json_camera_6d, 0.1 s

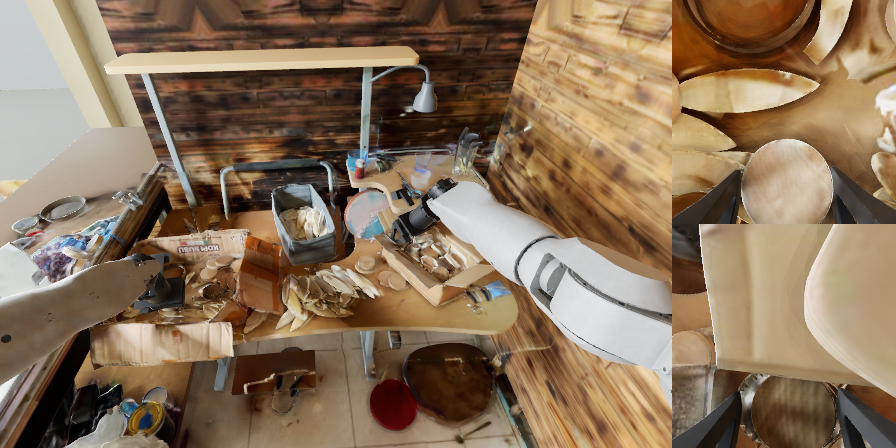R 188 33 960, -37 47 80, 78 -30 54, 58. L -429 206 860, -11 50 86, 97 -11 19, 53. Base. Camera 733, -1 -77 -64
{"right": {"position": [0.188, 0.033, 0.960], "rotation": [-0.499, -0.827, 0.260, 0.785, -0.304, 0.540], "gripper": 0.058}, "left": {"position": [-0.429, 0.206, 0.860], "rotation": [-0.194, -0.860, 0.471, 0.974, -0.113, 0.194], "gripper": 0.053}, "base": [0.000, 0.000, 0.000]}

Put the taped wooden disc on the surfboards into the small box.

{"right": {"position": [0.187, 0.034, 0.960], "rotation": [-0.499, -0.826, 0.261, 0.785, -0.304, 0.540], "gripper": 0.058}, "left": {"position": [-0.428, 0.205, 0.860], "rotation": [-0.194, -0.859, 0.473, 0.974, -0.113, 0.195], "gripper": 0.041}, "base": [0.000, 0.000, 0.000]}
